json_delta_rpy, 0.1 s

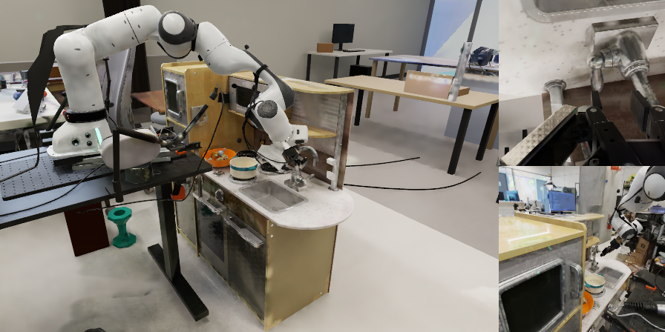R 676 -370 197, 59 18 -79, -6 98 18, 34. Camera -154 -1280 718, 50 77 -40, 84 -55 0

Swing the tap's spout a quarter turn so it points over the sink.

{"arm": {"position": {"x": 2.5, "y": -4.1, "z": 1.1}, "rotation": {"roll": -1.3, "pitch": -1.3, "yaw": 1.4}}}
